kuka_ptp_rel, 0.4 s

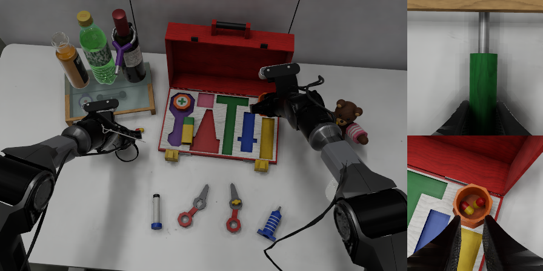R joints 18 121 -89 -6 29 4, 512 -139 101, 55 18 -82, 30 -95 0, 18. L joints -16 115 -63 21 27 -47, 398 242 14, 27 8 -96, 27 -96 0, 20. Camera 4 -22 954, 42 4 -91, 10 -99 0

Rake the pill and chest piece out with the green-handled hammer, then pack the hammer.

R: GRIP(17.6)
L: PTP_REL {A1 1.58, A2 2.57, A3 -4.89, A4 -2.14, A5 1.84, A6 3.72}
L: GRIP(0.0)
